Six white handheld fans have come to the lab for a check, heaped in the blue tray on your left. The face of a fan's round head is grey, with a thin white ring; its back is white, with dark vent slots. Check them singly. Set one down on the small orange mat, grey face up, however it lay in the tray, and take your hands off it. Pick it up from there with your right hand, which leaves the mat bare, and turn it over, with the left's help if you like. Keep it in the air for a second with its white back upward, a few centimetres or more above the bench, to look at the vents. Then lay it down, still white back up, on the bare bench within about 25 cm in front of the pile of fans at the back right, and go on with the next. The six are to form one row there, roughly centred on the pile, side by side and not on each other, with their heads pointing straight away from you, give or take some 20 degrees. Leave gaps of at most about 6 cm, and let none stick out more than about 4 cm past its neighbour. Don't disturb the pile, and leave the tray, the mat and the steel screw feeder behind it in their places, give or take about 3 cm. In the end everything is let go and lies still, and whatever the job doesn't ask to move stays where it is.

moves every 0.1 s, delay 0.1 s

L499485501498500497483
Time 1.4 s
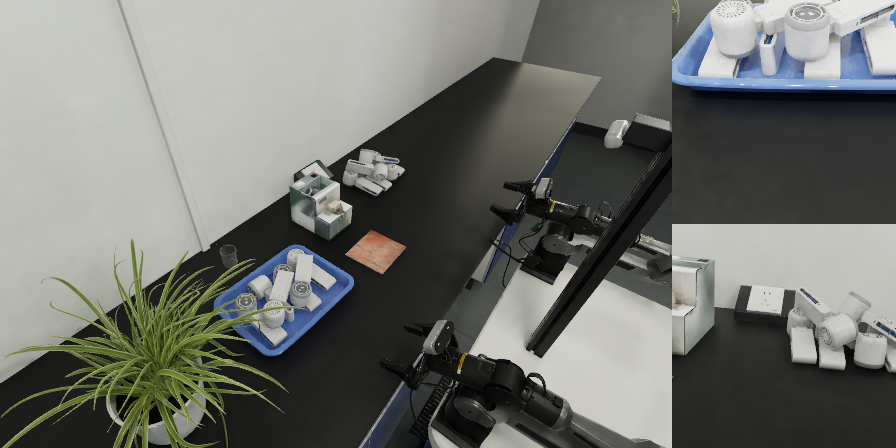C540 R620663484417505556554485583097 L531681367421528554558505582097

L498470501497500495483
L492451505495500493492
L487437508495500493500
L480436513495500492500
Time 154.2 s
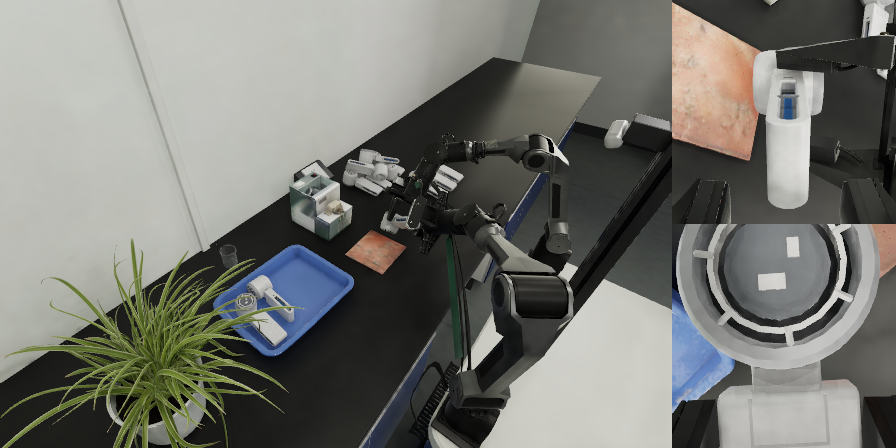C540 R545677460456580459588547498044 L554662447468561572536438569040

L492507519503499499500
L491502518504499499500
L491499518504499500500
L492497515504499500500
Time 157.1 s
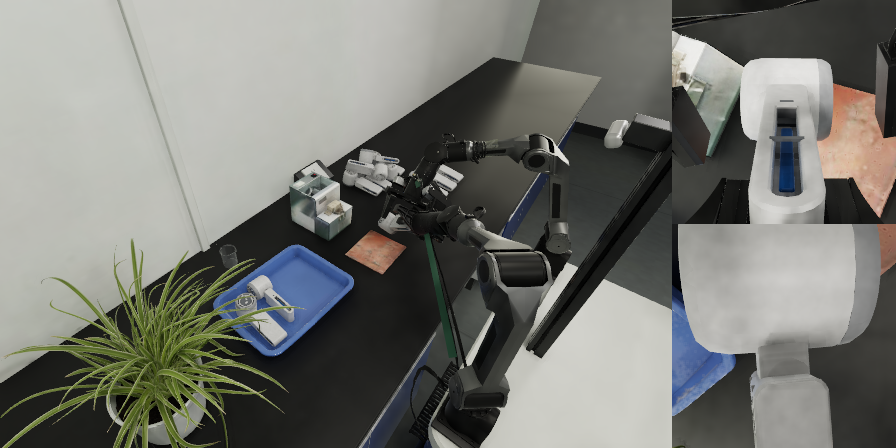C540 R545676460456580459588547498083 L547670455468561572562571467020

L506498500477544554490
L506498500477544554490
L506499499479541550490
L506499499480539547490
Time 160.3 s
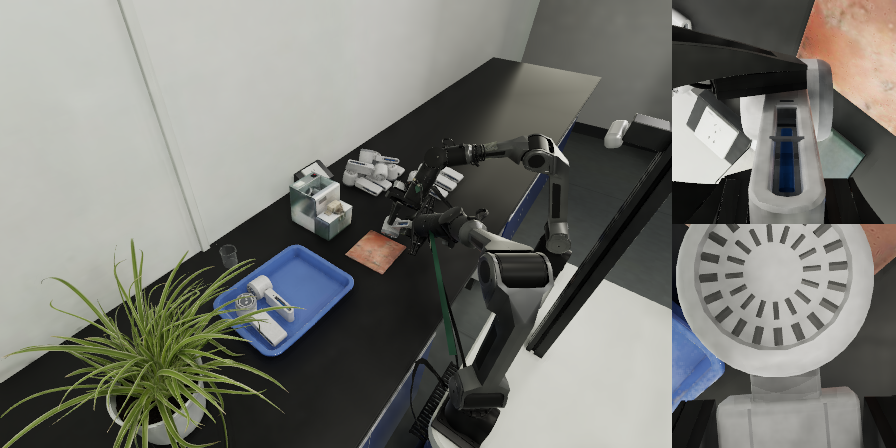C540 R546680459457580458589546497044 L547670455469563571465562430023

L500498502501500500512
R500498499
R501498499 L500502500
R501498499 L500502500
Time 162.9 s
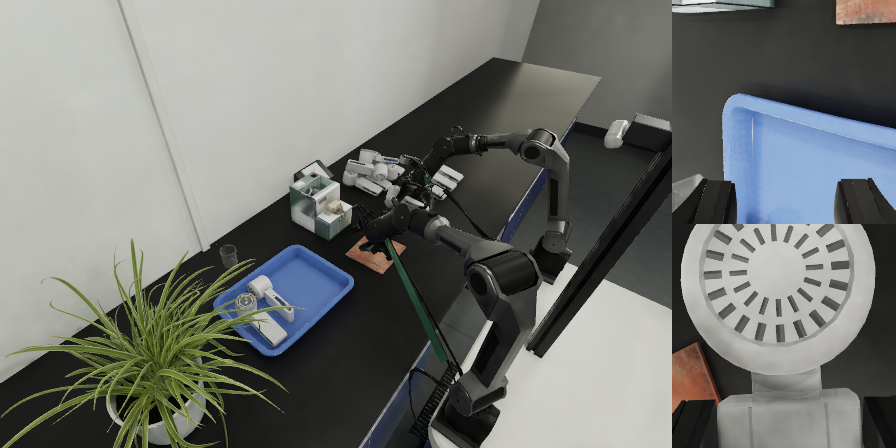C540 R558689509454589500576539552044 L510669435456574550562566458035

R518506546519493497490 L471513486507479484500
R519506546519493497490 L471513486507479485500
R519505546519493496490 L471512485508479485500
R520504546519493496490 L472512484508479485500
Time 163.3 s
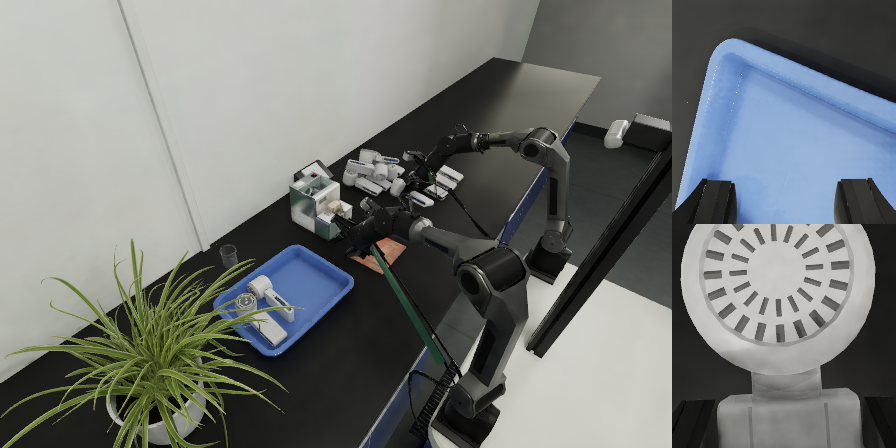C540 R564691521456589510571528564044 L501672431455577546579558479035

R521503546519493495490 L472511484508479485500
R521502544518493495490 L473511484509479485500
R521501542518493495490 L473511484509480485500
R519501538516493495490 L474510483510480486500
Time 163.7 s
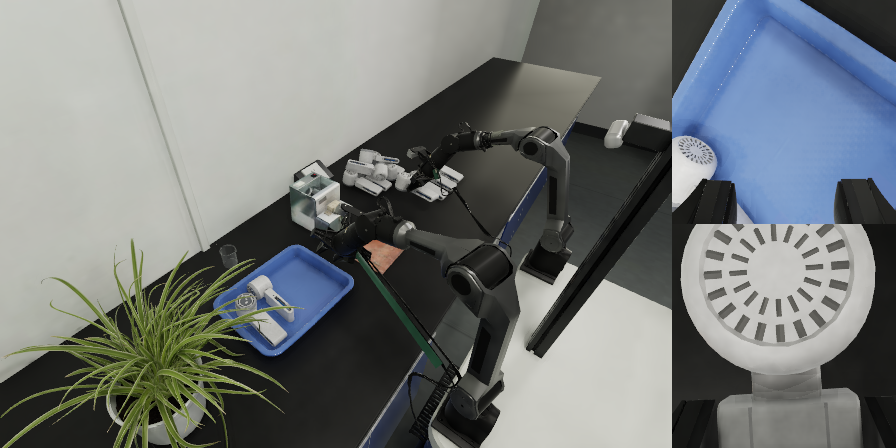C540 R571692532459589520566514574044 L491674425456580542588547503035

R517501534515494495490 L474510482510479486500
R511500526511496497490 L474509482511479486500
R506499519508498498490 L474508482511479486500
R502499514506500500490 L475508481511479487500
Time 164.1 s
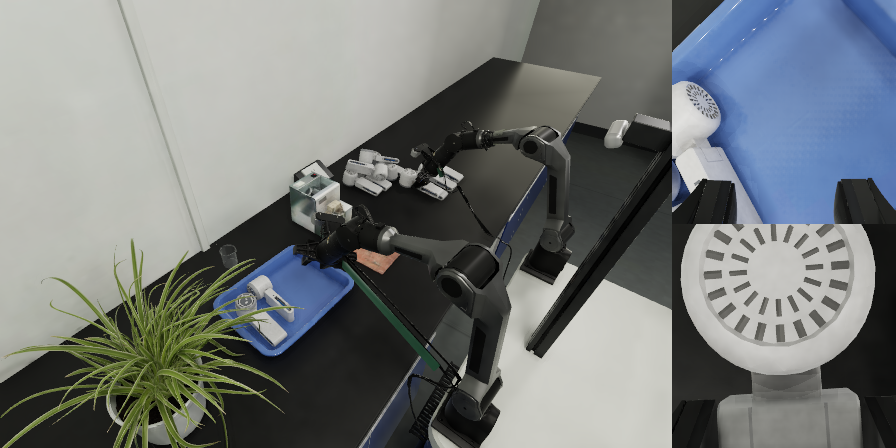C540 R575693538461589524562506578044 L481677419457581539590532531035

R501498513506501500490 L476508481512479487500
R501498513506501500490 L476507480512479487500
R501498512506501500490 L478506481512480488500
R500498510504501500490 L485504487510486490500
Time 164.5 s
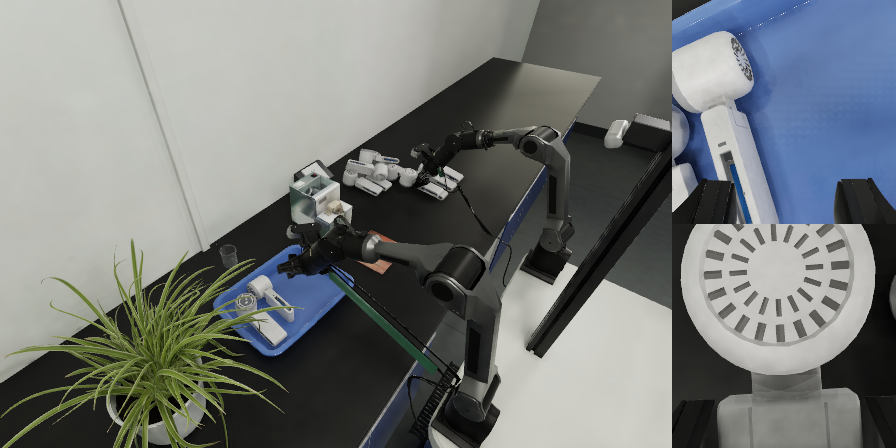C540 R575692539462588527562503579044 L474679413457582538584520551035

R500499507 L488503489509488492500
R500499504 L490503491508489493500
R499497503 L490503491508489493500
R499497502 L491502492507490493500
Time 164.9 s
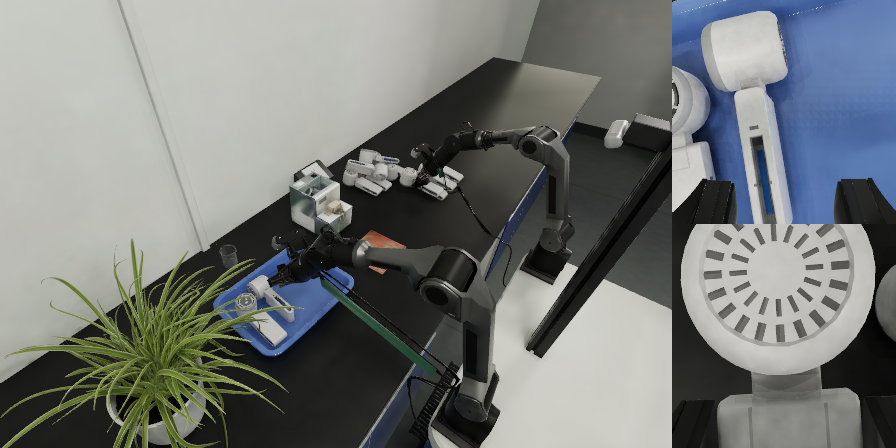C540 R575693540462588528562502578044 L470680409458582538578512562035

R499497501 L495501495506493495500
R499497501 L497501496506494495500
R499498501 L497501496506494496500
R500498501 L496501495506494495500
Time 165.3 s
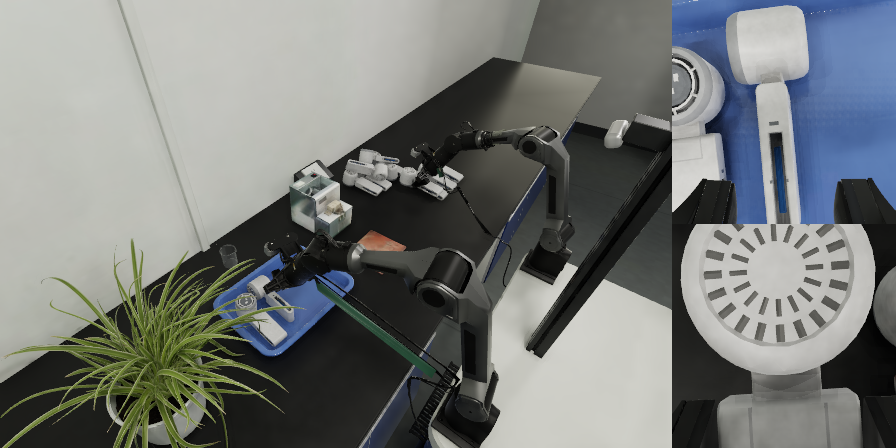C540 R575693541462588528563502578044 L467680407458582538574507567035

L495501495506494495500
L495501496506494496500
L498500498505495497500
L500499500504497497500
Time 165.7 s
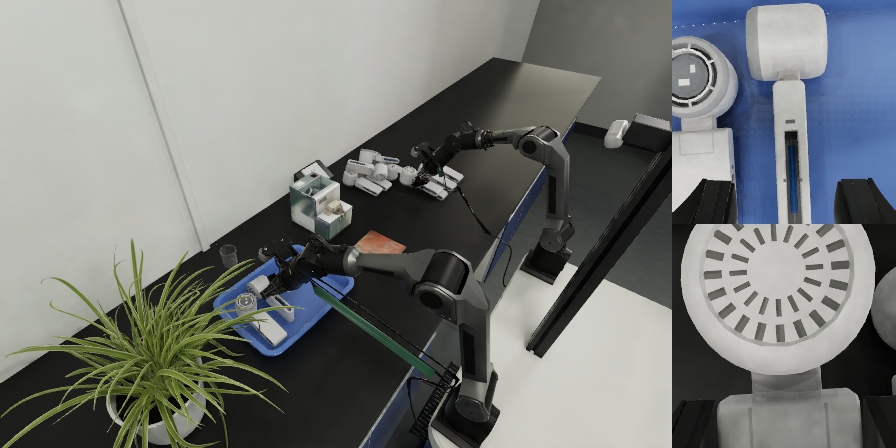C540 R575693541462588528563502578044 L466681405458582538571503570035

L501499501504498498500
L501499501503498498500
L501500501503499498500
L501500501503499498500
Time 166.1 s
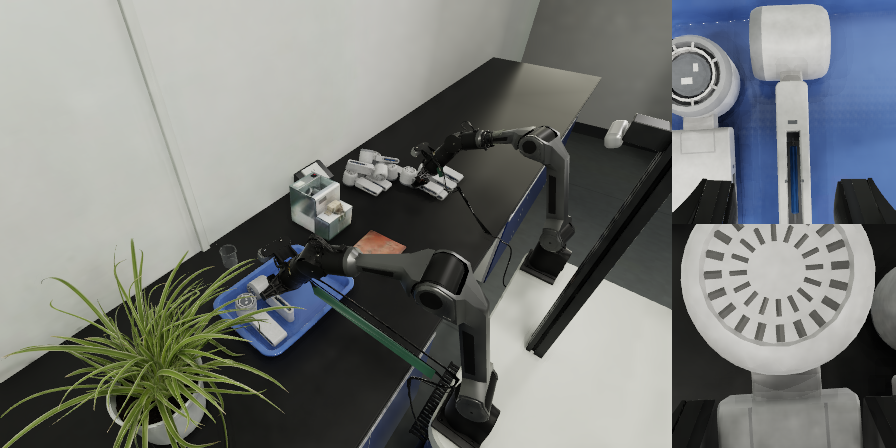C540 R575693541462588528563502578044 L466681405458582539570502572035

L501500500503499498500
hold
hold
hold
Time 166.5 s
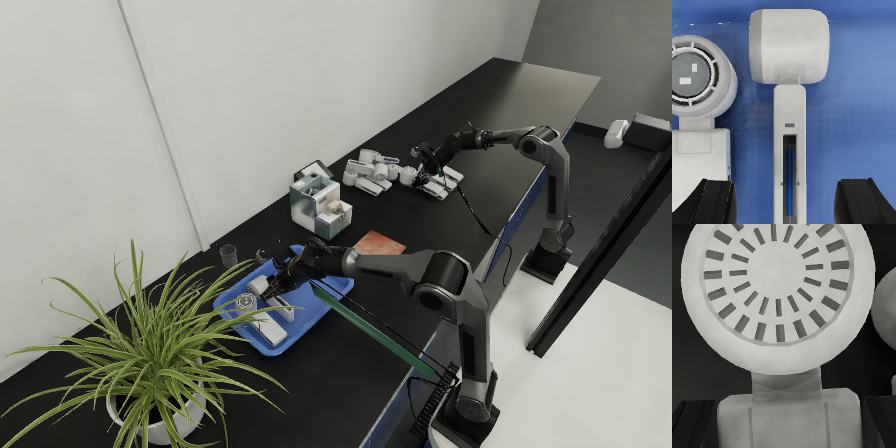C540 R575693541462588528563502578044 L465680406458581540569499572035

hold
L499504502
L497507504
L495510506
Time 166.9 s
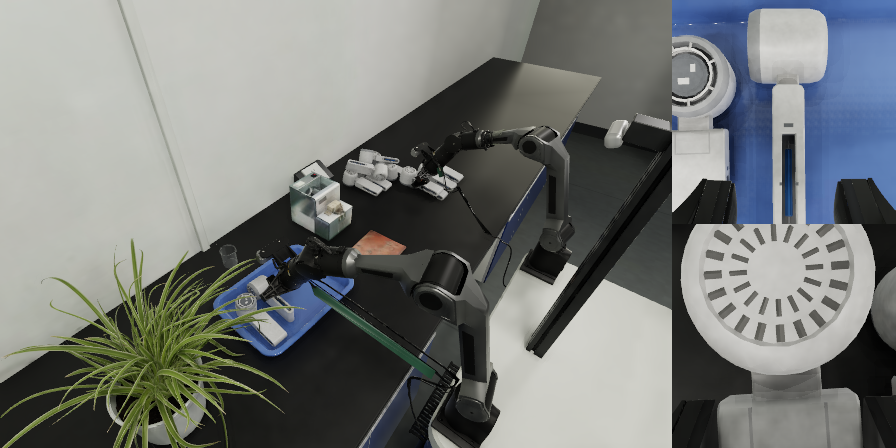C540 R575693541462588528562502578044 L465682406459582540569499572035

L493510508500499500500
L491508510
L489507511502499502500
L489508513502498502500
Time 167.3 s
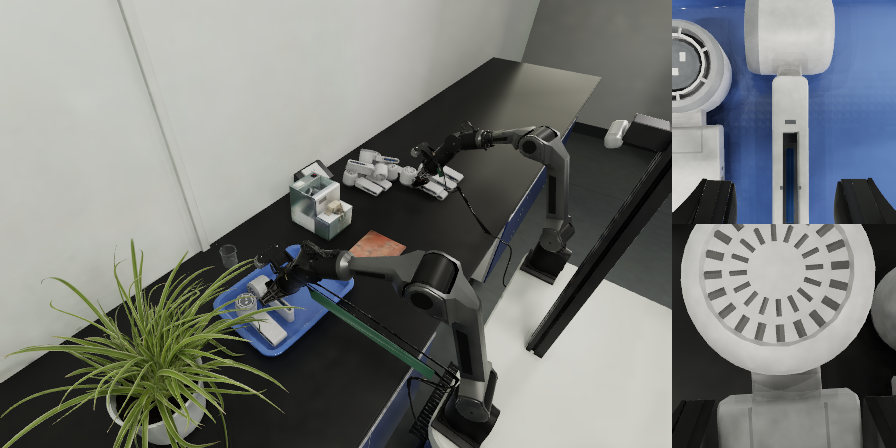C540 R575693541462588528562502578044 L464687407461583539569498573035

L489509514502498501500
L488512517503498501500
L486515518503498501500
R499508500500499501490 L486515518503498502500
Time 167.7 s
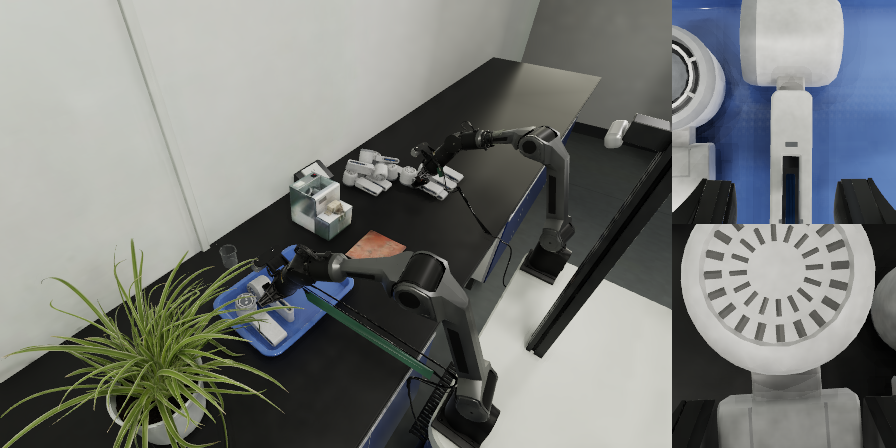C540 R575693541462588529562501578044 L461694410462584539568496574035

R498516500 L486513518503499502500
R498526500 L486509517503499503500
R499536499500499500490 L486506517503499504500
R500536498 L487503515502500504500
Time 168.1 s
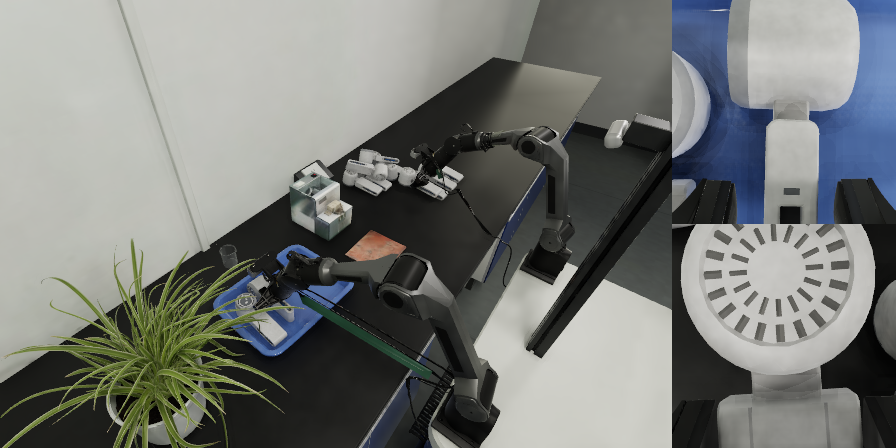C540 R574697542460587530561501579044 L457701413462584539567495574035

R501531498 L488501514502500504500
R501524498 L490499512502500504500
R501520498 L491498512502499504500
R501516498499501500514 L493495510502499504465
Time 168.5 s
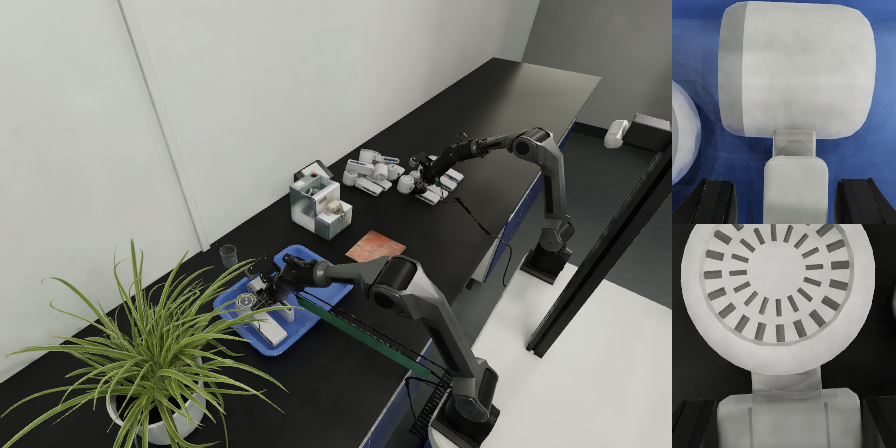C540 R574704542460587530560501580045 L455705416462584539567496574028

R501512498499501499513 L495491508502499504465
R502509497498501499511 L496489506502500504480
R502510496 L496489506502500504480
R502510496 L496489506502500504480
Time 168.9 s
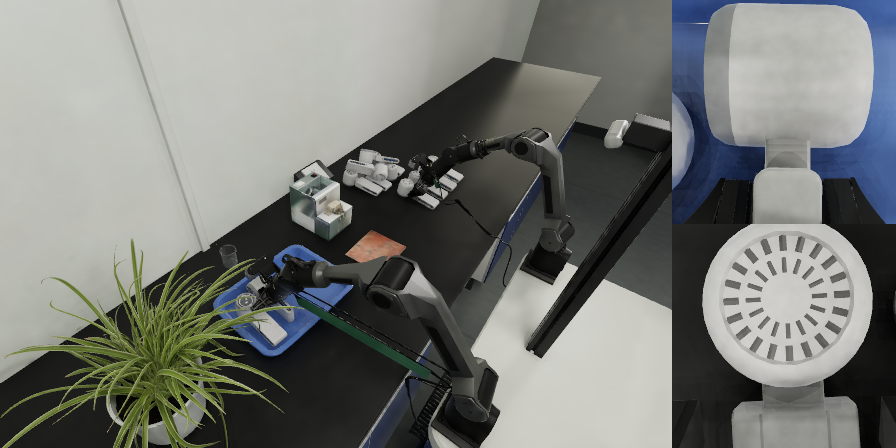C540 R574704542459586531561501579056 L455705416462584539567496574021

R503510496 L496489506502500504490
R506494492 L498475504502500503490
R509477489 L501462501501500501490
R510459483 L501454499
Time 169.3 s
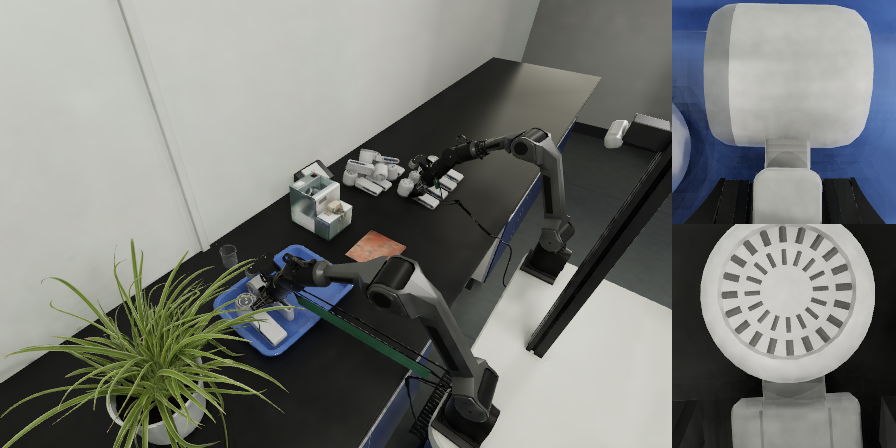C540 R575703541460587529561502579056 L455703417461583540567495574021

R509446480 L501452497
R507457482 L501466497
R504472487 L501480496
R501484491 L501489496
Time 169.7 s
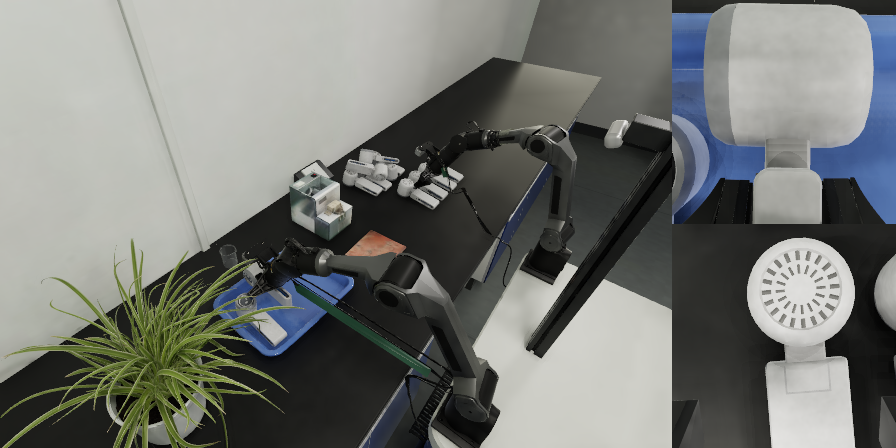C540 R577688537460587529562502578056 L454692418461583541567495574021

R501489493 L501492497
R500489494 L500491497
R500489494 L500491497
R500489494 L499492498
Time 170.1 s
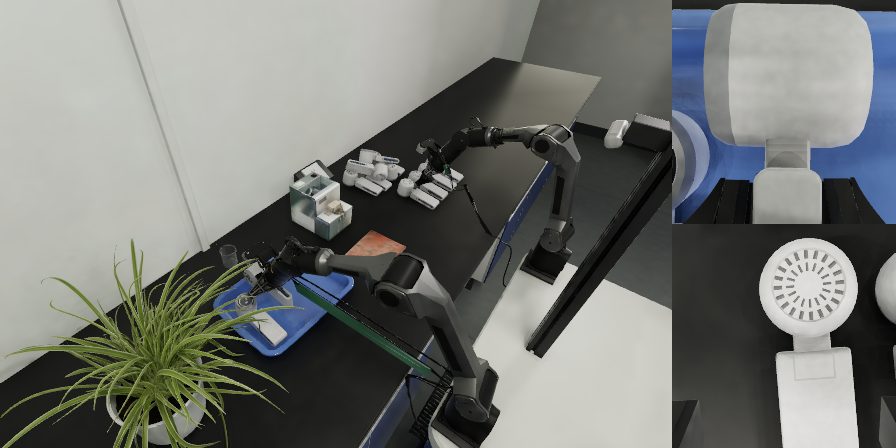C540 R578685535461587529562502578056 L455692417461583540567496574021

R500491495 L499494498
R500494497 L499497499
R500496498
R499497498
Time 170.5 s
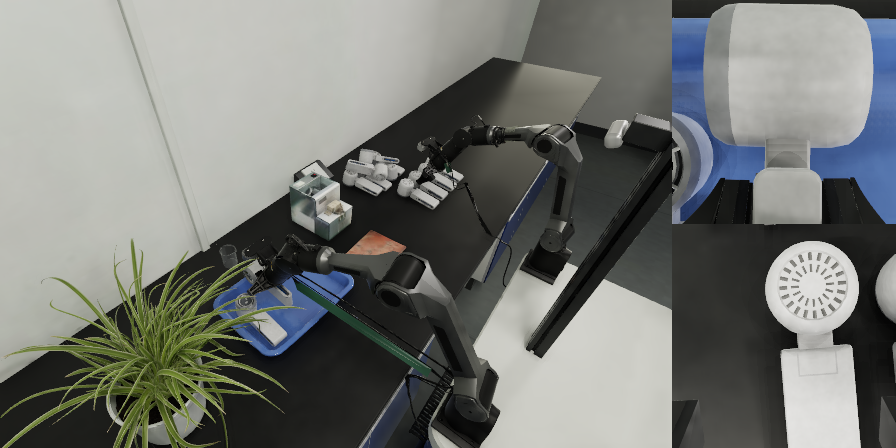C540 R578684535461587529562502578056 L455690417461583540567496574021

R499497498
R499497498
R499498498
R500498499
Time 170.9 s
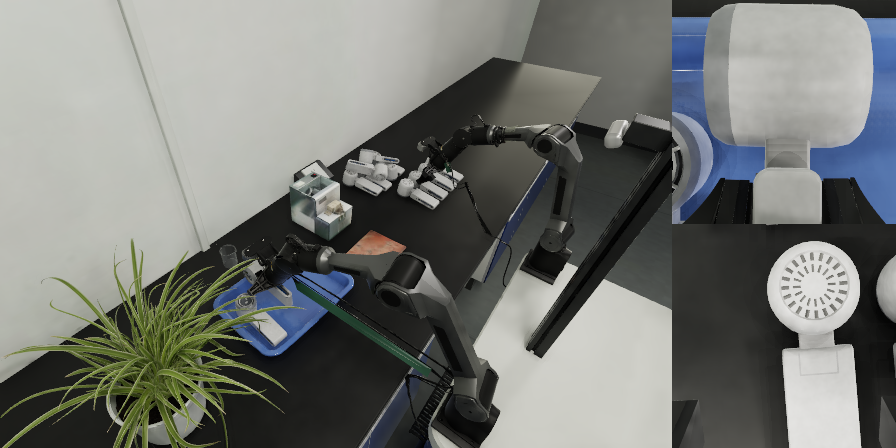C540 R578684534461587529562502579056 L455690417461583540567496574021

hold
hold
hold
hold
R495498493501497499482 L507499507502499498490
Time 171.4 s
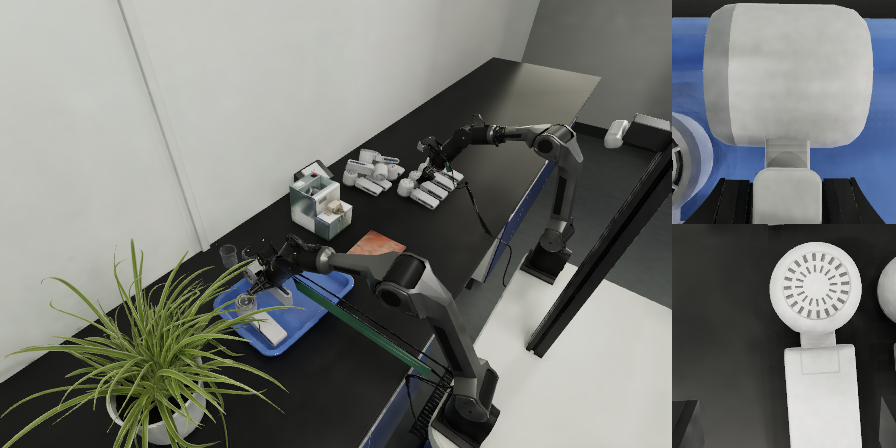C540 R578683534461587529562502579056 L455690417461583540567496574021

R490496486503495499482 L513498514504497496490
R486493477505492498492 L520497520505495493490
R484492473505491498500 L527496526506495491490
R484494470506491498500 L531496528507494489490
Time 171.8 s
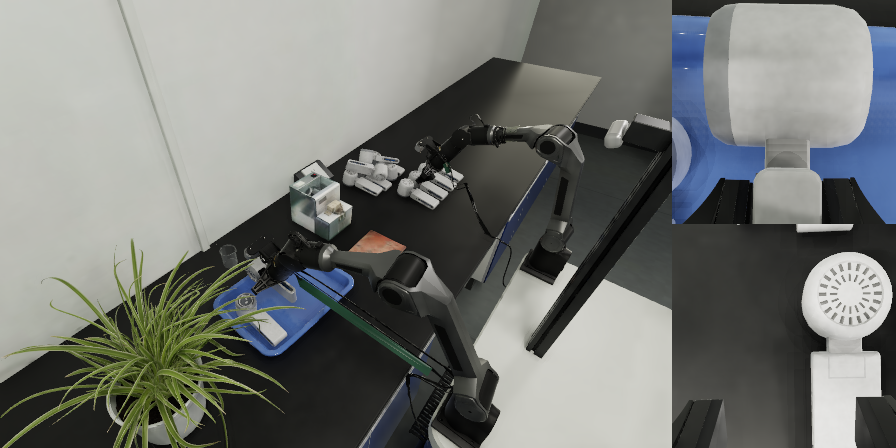C540 R573680528459586530555497583039 L459689422463583542563489577021

R485496469506491498500 L532496528507494488490
R486496468507490498500 L533495528507493488490
R485494469507490499500 L534495528507493488490
R485493469507490500500 L535494527507493487490
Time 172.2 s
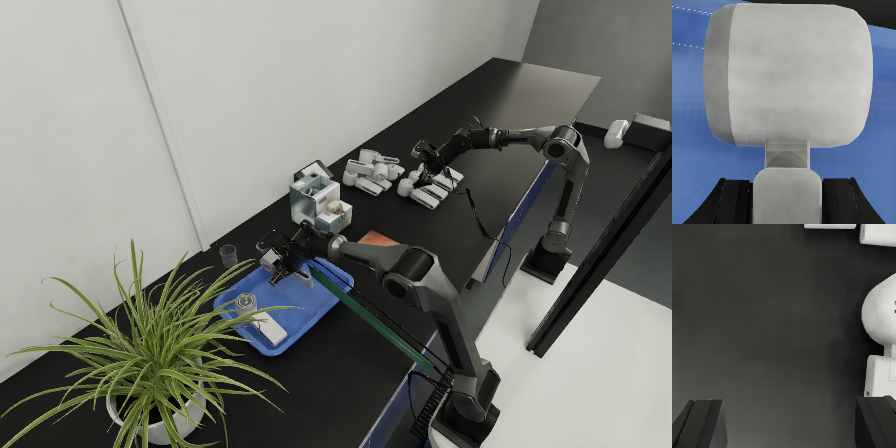C540 R568677517458585531545490589039 L468688431469584544555478581021

R486493469508490500500 L536494526507494487490
R487494469508490500500 L537495525506494487490
R487494469508489500500 L537495525506494487490
R488494468508489501500 L538496523505493486490
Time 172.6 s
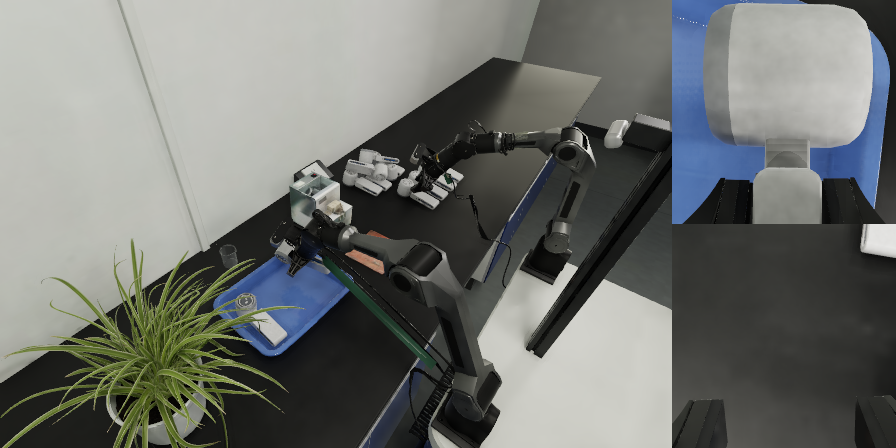C540 R563673506454583532533483593039 L479685439475584547545467583021

R488493468508489501500 L539497522504493486490
R489493468508489502500 L540497521504493485490
R490494468507489502500 L540497520504494485490
R491494467507489502500 L541497519503494485490
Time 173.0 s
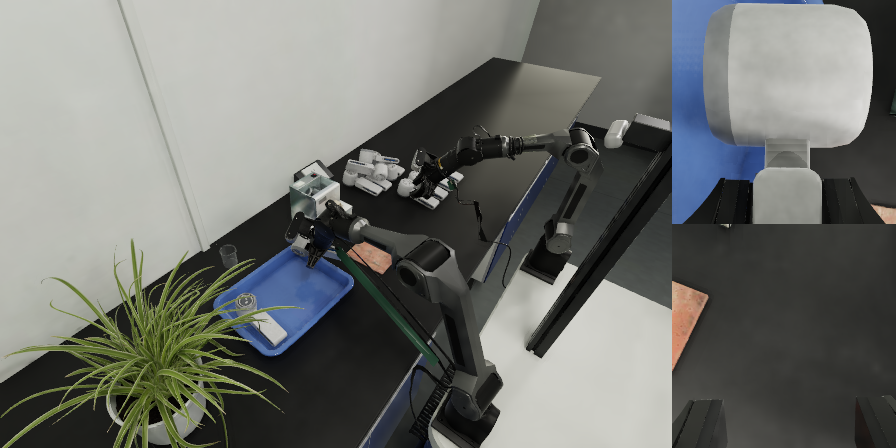C540 R560669494448579532522476595039 L490683446482585549533458585021

R491494467508489502500 L542497518502494485490
R492494467508489502500 L543497517502494485490
R492494467508488503500 L543496516502494485490
R494494467507488503500 L543496515501493485490
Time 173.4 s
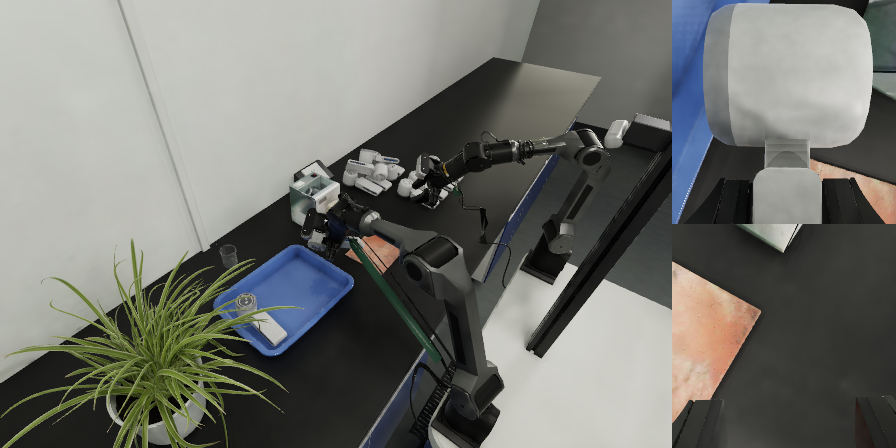C540 R558665483442575531511470595039 L502681452489585551520452585021

R494494466507488503500 L544498513500493484490
R495495466507488503500 L544499512499494484490
R496495466507488504500 L544499511499494484490
R497495467507488504500 L545498510499494484490
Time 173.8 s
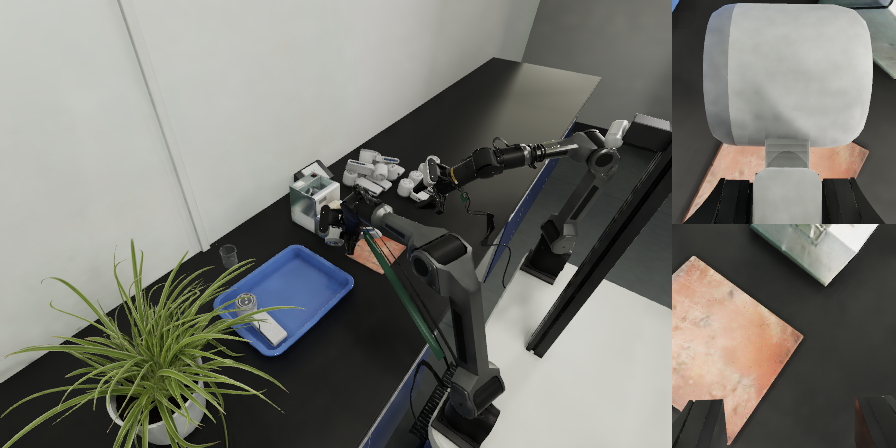C540 R557660470435571527500464593039 L514679456497586550506450586021

R498496469507488504500 L543498509499495485490
R497499478506491502500 L533500505498496488490
R498501482505493502500 L529502503498497489490
R498502485504494501500 L526502502497497490490
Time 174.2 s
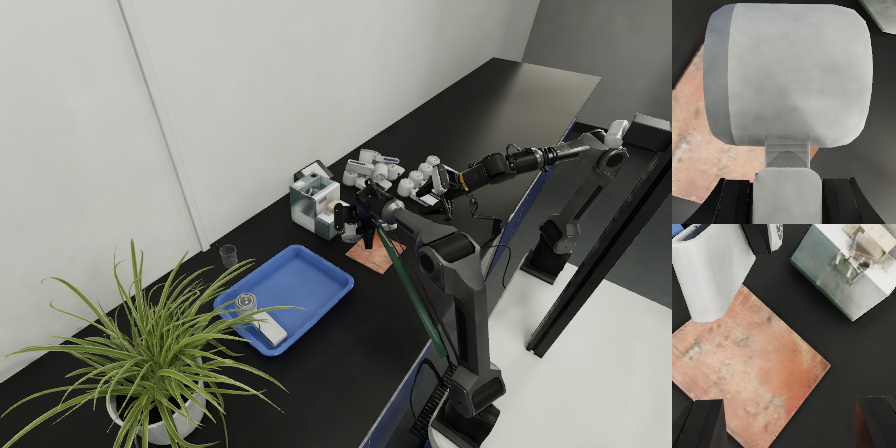C540 R557657461429567523492460591039 L524677459502586550496450586021

R498502486504494501500 L525502502497498491490
R497503488504494501500 L522503501498498491490
R497504490504495501500 L520503501498499492490
R498505492504495501500 L518503500498499493490
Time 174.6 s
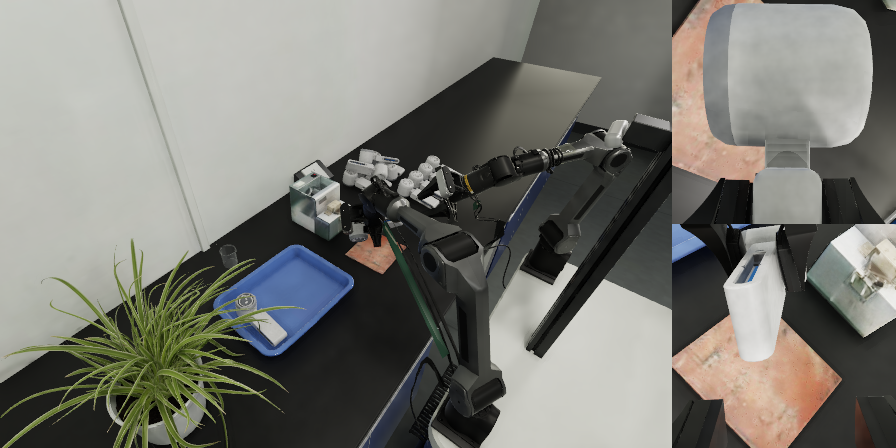C540 R557656457427565521489458590039 L528676461505586550490450586021

R498505492504496500500 L518504499497500493490
R497505492504496500500 L518504499497500493490
R497505492503496500500 L518504499497500493490
R498505496503497500500 L516504499498500494490
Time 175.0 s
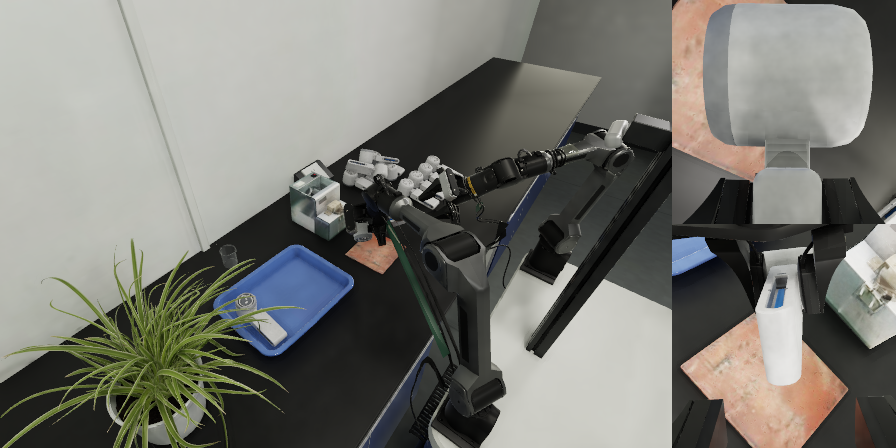C540 R557655454425564519486457589039 L531676461507587549487452587021

R497506498503497500500 L513504499498500495490
R497507500503498499500 L511504499498501495490
R496508500503498499500 L509506498498501496490
R496508500503498499500 L509506498498501496490
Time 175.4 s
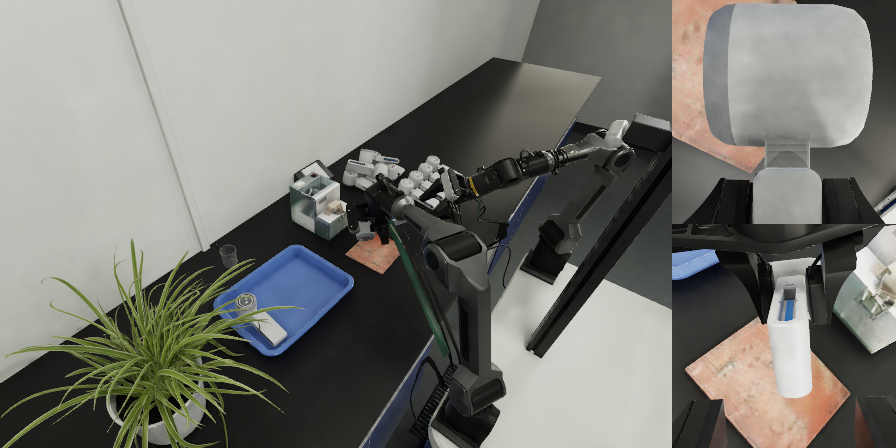C540 R557654453425563519486457589039 L532675461507587550486452586021

R496508500503498499500 L509506498498501496490
R497507500502499499500 L508506498498501496490
R497507500 L506506498498501497490
R498506500 L503506498
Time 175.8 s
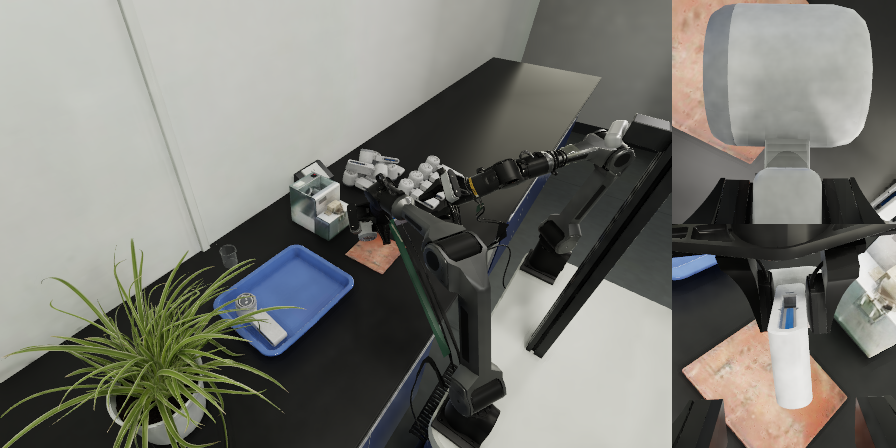C540 R557655453424563519485455588039 L534675461510586549485452587021

R499505500 L501505499
R500502500 L501504499
L500503500
L500502500
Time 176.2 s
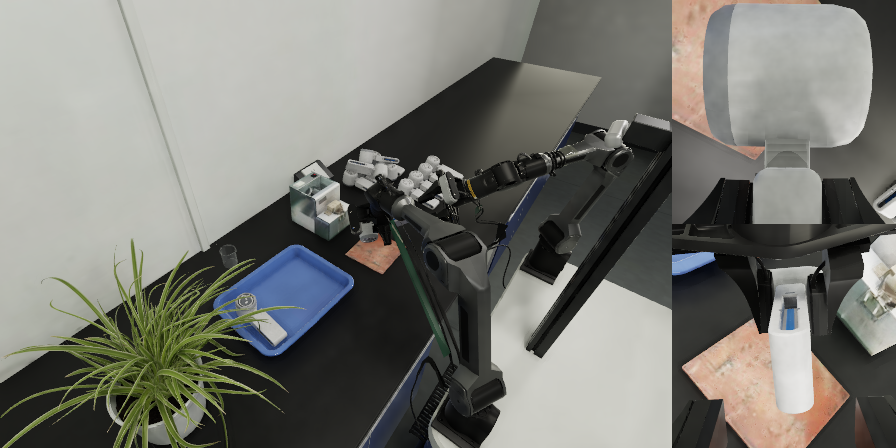C540 R557656453425563519485455588039 L534676461511587548485453587021

hold
hold
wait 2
R493506503501500501500
R486512506501500502500 L500500500500500499490
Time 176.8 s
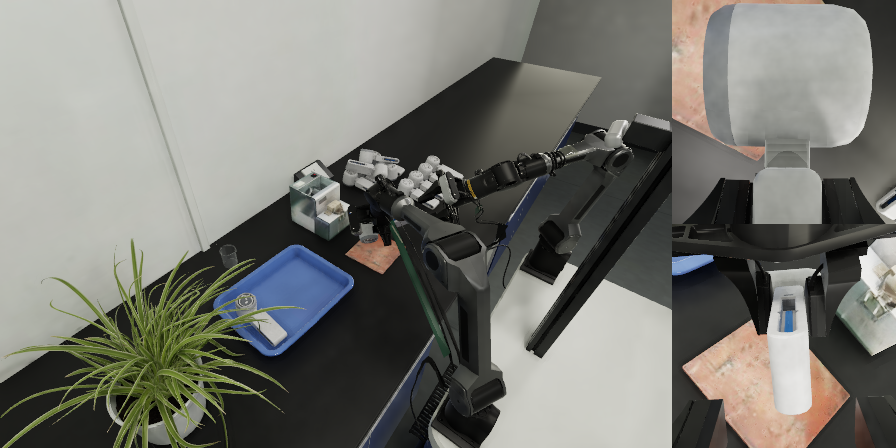C540 R556656453425563519485455588039 L535676461511587548485454587021

R478519508
R475521510500500502500
R482515508
R484510507
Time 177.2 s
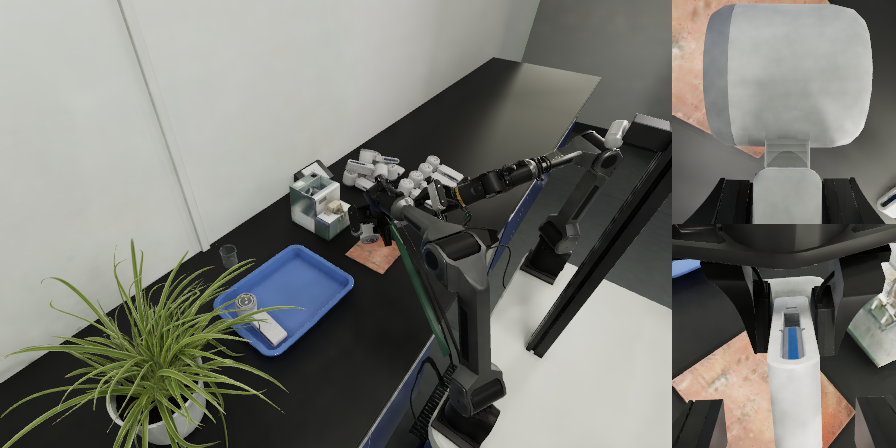C540 R548664455424562519484454587039 L535677461512587548484454587021

R485506507500500502500
R485504507
R485500507499501503500
R487497506499501503500
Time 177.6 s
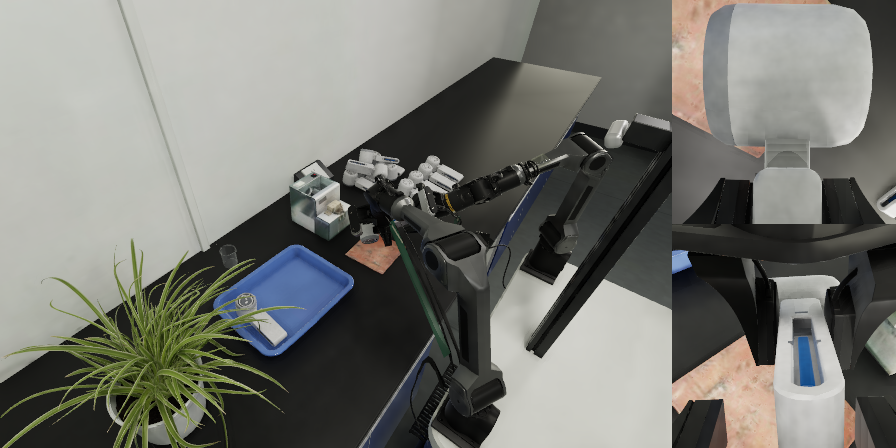C540 R545669456424562518483454587039 L535677461512587548484454587021

R489495506499502503500
R493493506500502503500
R496491505500502503461
R498490505500502502461
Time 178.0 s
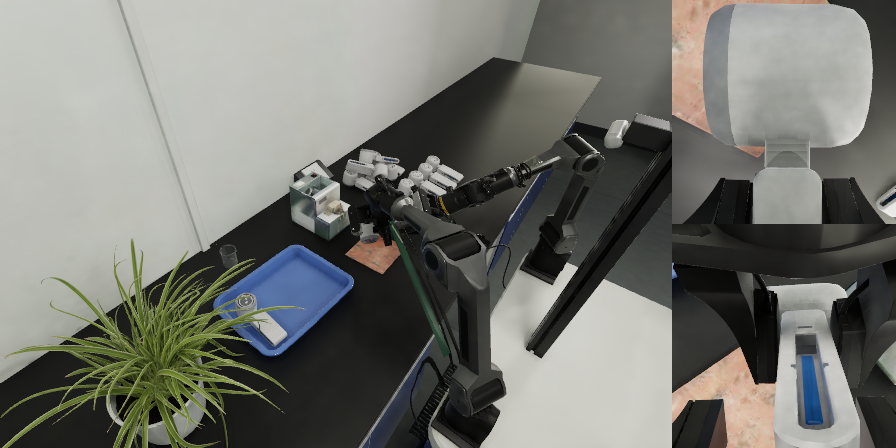C540 R542670457424562519485454587022 L535677460512587547485455588021

R499491503499501502476
R499491501500500502480 L499498501
R499491501500500502480 L499498501
R499492501500500502480 L499498501
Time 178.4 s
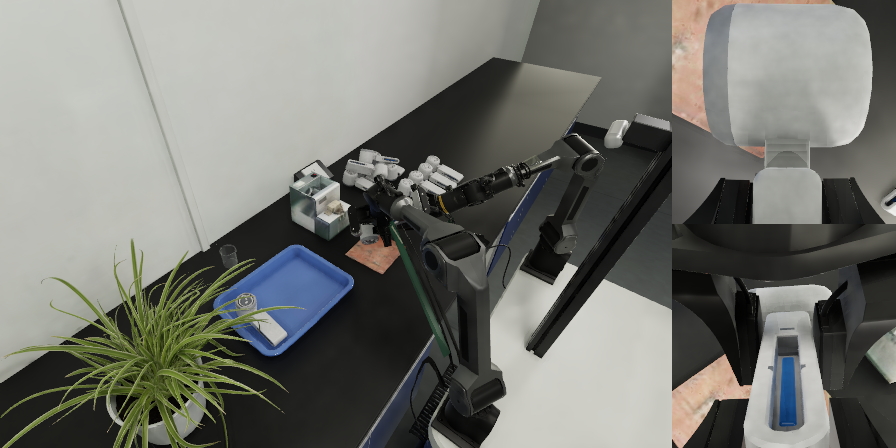C540 R542670457424562519485454588020 L535677460512587547485455588021

R500494501500500501490 L500498501501500500540
R502497502500501500490 L500499501501500500540
R502498502490508502490 L498502501501499502540
R501497502479516505490 L496506500500499505540
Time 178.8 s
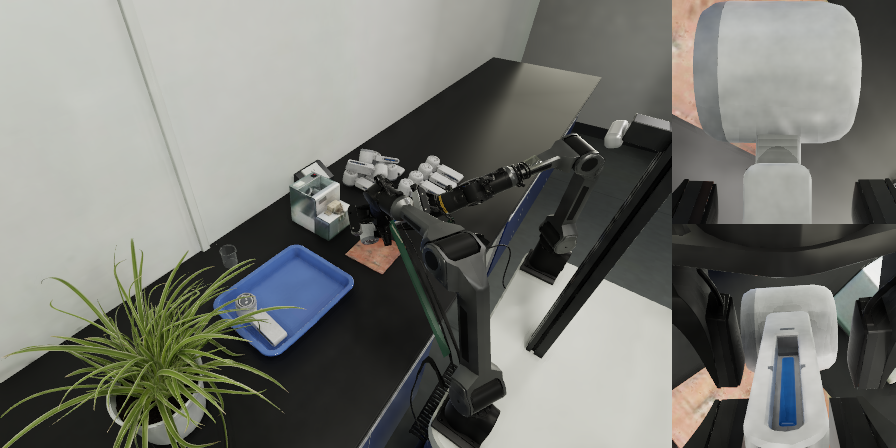C540 R542670457424562519485455588020 L535676461512586549485453587064

R501497502481515505490 L496507499499499504533
R501496503471522508490 L497508497498500503518
R501496503460530510490 L498508496498500502505
R501496504451537513490 L499508496
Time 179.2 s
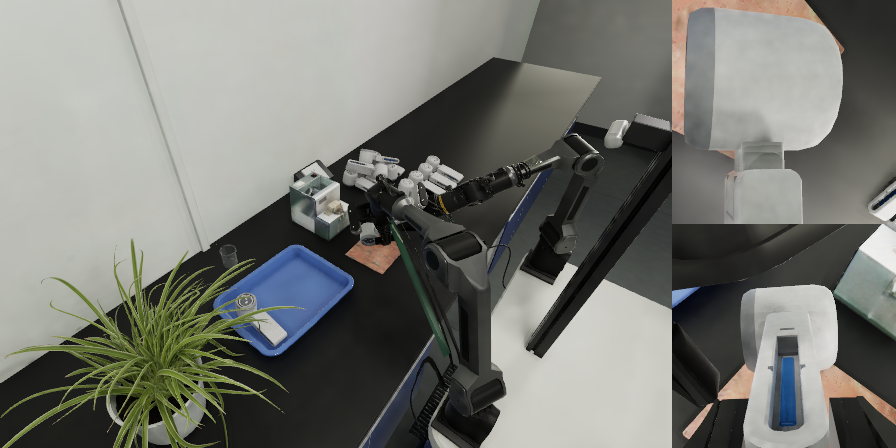C540 R542670457424562518510484598020 L534676462509586550485451586096

R501496503447539514490 L499508496
R501496503446540514490 L499507496
R502497503446539514490 L499505497
R502496503456532512490 L499503498
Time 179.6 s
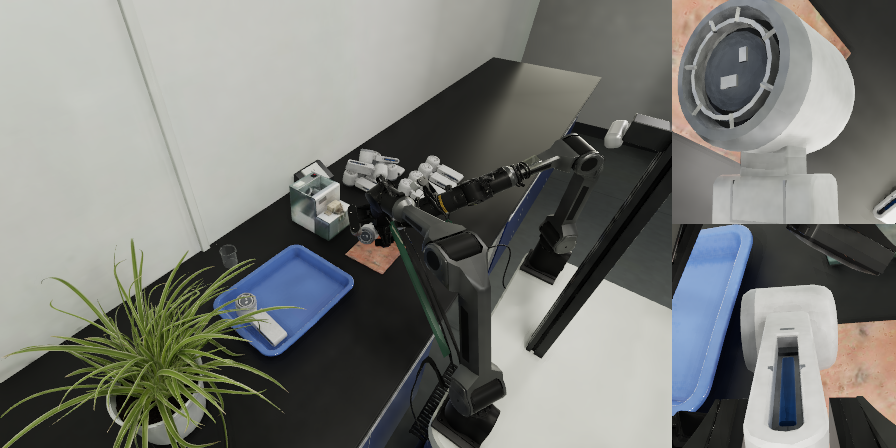C540 R542671455423562517551543574020 L534677461508587549486452587096

R502496503465526510490 L500502499
R502495503480515506490
R502495503491507503490
R503496503498502502490
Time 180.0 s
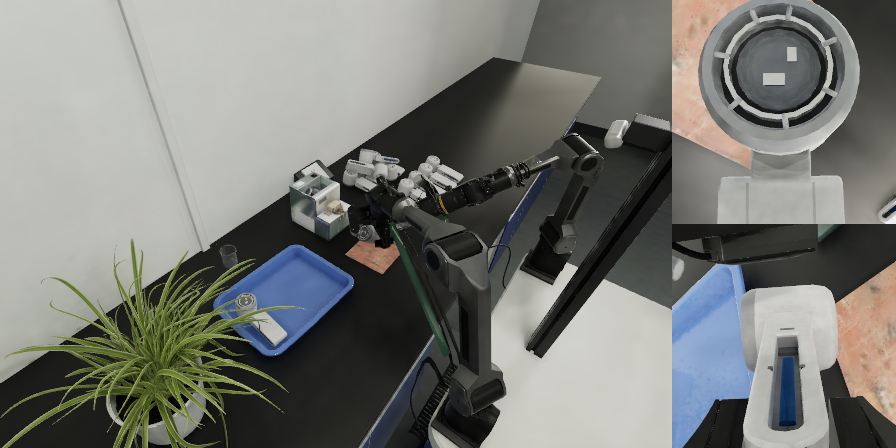C540 R541671455422561517561565546020 L534678461508587549486453587096

R503496503
R503496503
R503495503
R502496503
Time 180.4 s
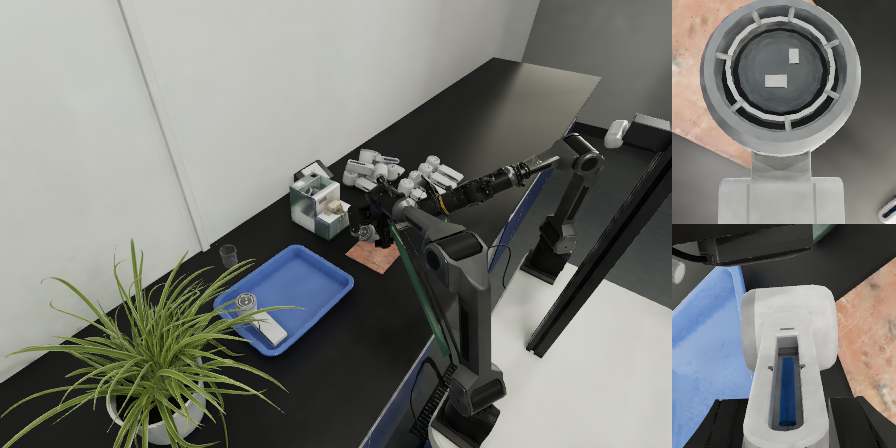C540 R542670455422560517561566545020 L534678461508587549486453587096

R501497502
hold
hold
hold
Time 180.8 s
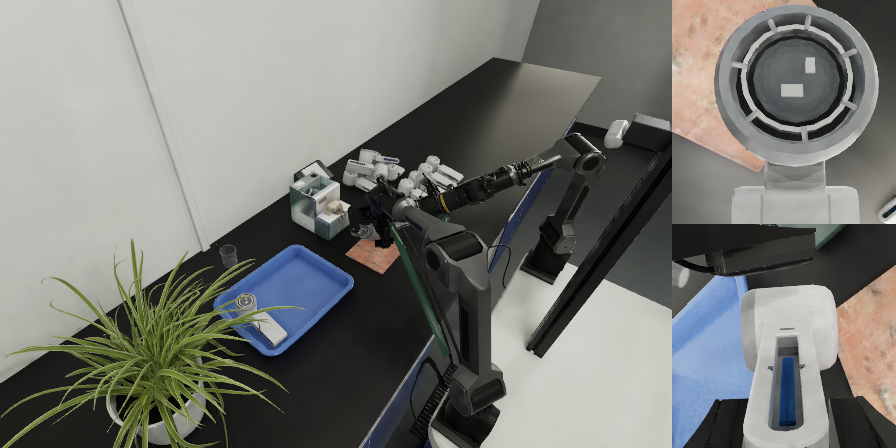C540 R542670456422560517560566545020 L534678461508587549486453587096

hold
L501499501
L502498502
L502498502500500500460
L502498502500500500460
L501498502500500500460
L500497502500500500460
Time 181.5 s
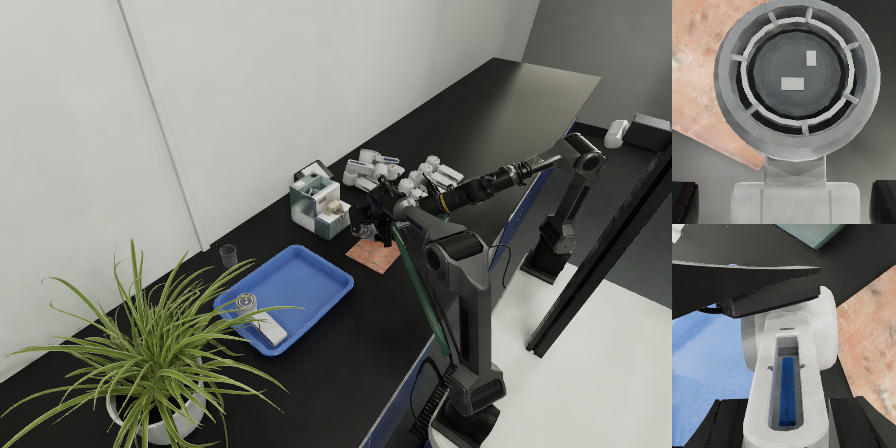C540 R542670456422560517560566545020 L535678461508587548486453587049

L499497501500500500460
L500499500500501499460
L500499500500501499460
L501500500500501500460
